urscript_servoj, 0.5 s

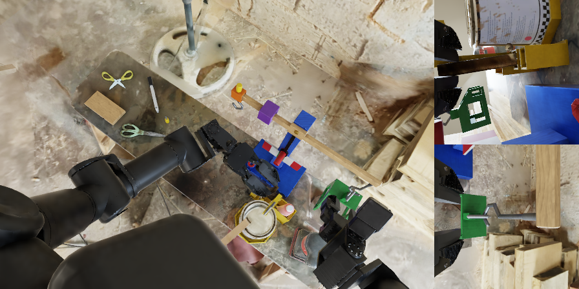R joints -16 -52 48 -122 -81 20 -62, 438 -188 231, 70 -3 -71, -4 -100 0, 36. L joints 161 166 159 -55 172 27 73, 389 -2 165, -6 -92 -38, 99 -11 12, 20. Camera 148 18 995, 29 21 -93, 58 -81 0
servoj([-0.2839, -0.9095, 0.8409, -2.1356, -1.4104, 0.3471, -1.0886]) # right
rq_move(143) # right
servoj([2.8039, 2.9038, 2.7789, -0.9607, 3.0048, 0.4757, 1.2725]) # left
rq_move(193) # left

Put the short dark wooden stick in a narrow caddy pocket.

rq_move(145) # right
servoj([2.7861, 2.9115, 2.7765, -0.9175, 3.0025, 0.5038, 1.2682]) # left
rq_move(255) # left
